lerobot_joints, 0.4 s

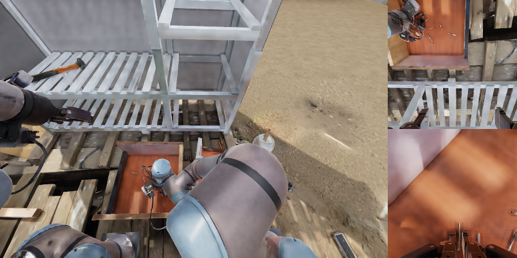R joints 132 -53 119 -162 -78 93, 278 194 41, -6 22 -97, 76 64 9, 11. L joints 71 -126 112 -103 -81 -16, 378 367 553, 47 0 -88, 0 100 0, 87. Camera 86 3 897, 59 -2 -81, -2 -100 1
{"right_j1.pos": 131.9, "right_j2.pos": -53.1, "right_j3.pos": 118.7, "right_j4.pos": -161.6, "right_j5.pos": -77.6, "right_j6.pos": 93.0, "right_grip.pos": 12, "left_j1.pos": 71.2, "left_j2.pos": -125.7, "left_j3.pos": 112.3, "left_j4.pos": -102.7, "left_j5.pos": -81.1, "left_j6.pos": -15.6, "left_grip.pos": 100}

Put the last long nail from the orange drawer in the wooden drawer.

{"right_j1.pos": 132.2, "right_j2.pos": -64.6, "right_j3.pos": 117.0, "right_j4.pos": -147.8, "right_j5.pos": -78.8, "right_j6.pos": 89.7, "right_grip.pos": 59, "left_j1.pos": 71.2, "left_j2.pos": -125.7, "left_j3.pos": 112.3, "left_j4.pos": -102.7, "left_j5.pos": -81.1, "left_j6.pos": -15.6, "left_grip.pos": 100}
